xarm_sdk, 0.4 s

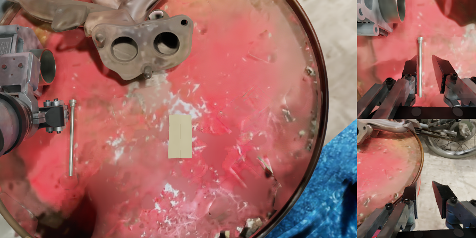R 445 35 147, 59 57 -57, 75 -65 12, 23. L 344 478 81, 37 2 -93, 6 -100 0, 21. Camera 145 201 701, 29 16 -94, 4 -99 -15
right.set_servo_cartesian([444.9, 35.2, 146.8, 168.0, -54.2, 59.1])
right.set_gripper_position(192)
left.set_servo_cartesian([343.9, 477.7, 81.4, -179.9, -21.6, 3.6])
left.set_gripper_position(173)

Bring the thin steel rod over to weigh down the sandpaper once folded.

right.set_servo_cartesian([437.2, 58.3, 144.7, 168.1, -52.3, 63.1])
right.set_gripper_position(187)
left.set_servo_cartesian([352.1, 480.2, 64.7, -179.9, -17.3, 3.9])
left.set_gripper_position(166)
